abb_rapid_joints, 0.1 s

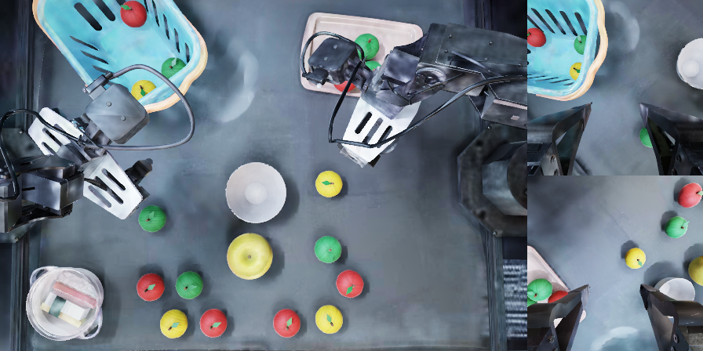R joints -19 -8 22 11 75 16, 59 -160 153, -17 6 -98, -78 61 17, 61. L joints -7 -19 33 24 67 -60, 43 176 175, 35 -22 -91, -69 -71 -10, 54. Camera -34 -9 719, 7 0 -100, -1 -100 0
T_ROB_R: MoveAbsJ [-18.8,-7.6,22.2,11.2,74.5,16.2], vmax, fine, tool0;
T_ROB_R: g_MoveTo 61.3;
T_ROB_L: MoveAbsJ [-6.8,-18.9,32.9,24.2,66.9,-60.2], vmax, fine, tool0;
T_ROB_L: g_MoveTo 54.0;

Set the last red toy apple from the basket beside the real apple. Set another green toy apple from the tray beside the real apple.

T_ROB_R: MoveAbsJ [-28.4,-6.6,18.1,6.8,77.0,17.6], vmax, fine, tool0;
T_ROB_R: g_MoveTo 62.1;
T_ROB_L: MoveAbsJ [7.2,-19.1,33.1,28.5,65.5,-56.9], vmax, fine, tool0;
T_ROB_L: g_MoveTo 53.3;
